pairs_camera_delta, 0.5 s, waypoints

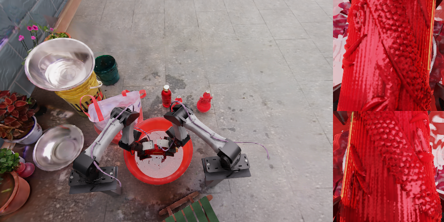R -15 265 1208, -54 47 70, -5 -85 53, 80. L -118 275 1209, 61 36 70, 12 83 -54, 89. Camera 1248, -2 -53 -85

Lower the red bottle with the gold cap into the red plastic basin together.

R: position x=+14 y=-12 z=-41 rotation rx=-0.8 ry=+0.3 rz=-3.7 grip=-41 | L: position x=-49 y=-34 z=-69 rotation rx=+1.0 ry=+0.5 rz=+1.8 grip=+1
